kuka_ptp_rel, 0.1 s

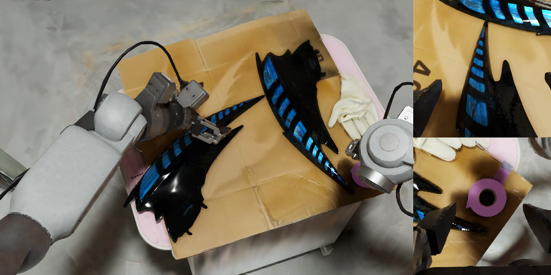R joints -24 20 -36 110 134 13 74, 409 -405 95, 22 -31 -93, -82 -58 0, 72. L joints -2 -79 58 -49 -54 20 30, 628 -144 92, 22 -67 -71, -93 -36 5, 100. Camera 111 56 1039, 44 -16 -88, -33 -94 0

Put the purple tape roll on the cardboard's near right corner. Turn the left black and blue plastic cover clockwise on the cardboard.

END
